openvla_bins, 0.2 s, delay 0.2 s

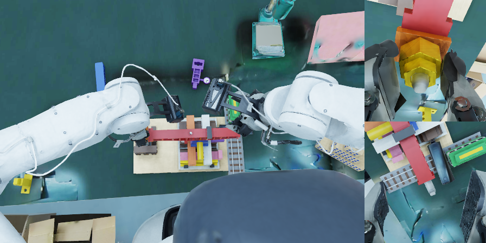R 125 -17 761, -38 4 93, 37 -91 19, 62. L -115 32 878, 0 26 97, 29 92 -25, 31. Camera 1050, 0 -26 -97

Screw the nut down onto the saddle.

128 128 128 128 128 128 133 128 128 129 129 146 195 0
